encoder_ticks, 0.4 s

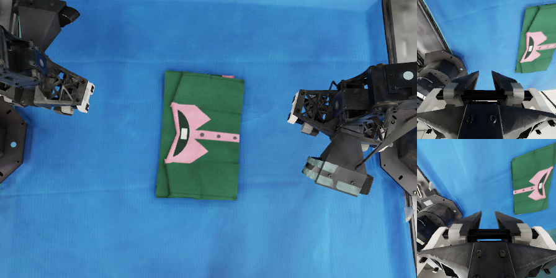R joints 1 -16 31 2 74 -72, -5 -203 179, -3 1 -100, 31 95 0, 34. L joints 11 -25 39 0 75 -68, 42 253 175, 1 -2 -100, -18 -98 2, 33. Camera -156 13 792, 22 -3 -98, 1 -100 3
2058,1870,2400,2070,2891,1229,34,2179,1761,2497,2047,2896,1273,33

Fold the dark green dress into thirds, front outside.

2083,1757,2505,2046,2895,1259,34,2179,1761,2497,2047,2896,1273,34
